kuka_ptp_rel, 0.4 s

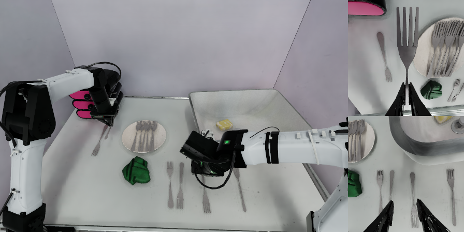R joints 66 98 68 -42 26 63, 219 -94 111, 52 8 -85, 0 -100 -10, 42. L joints -15 124 109 -72 2 -14, 415 284 111, 4 -6 -100, -1 -100 6, 5. Camera -166 4 677, 75 1 -66, 3 -100 2

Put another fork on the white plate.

R: PTP_REL {A1 -5.91, A2 -16.37, A3 -20.91, A4 0.71, A5 -7.99, A6 -5.18}
R: GRIP(42.3)
L: PTP_REL {A1 -5.60, A2 12.42, A3 8.90, A4 2.94, A5 0.50, A6 -4.45}
L: GRIP(0.0)
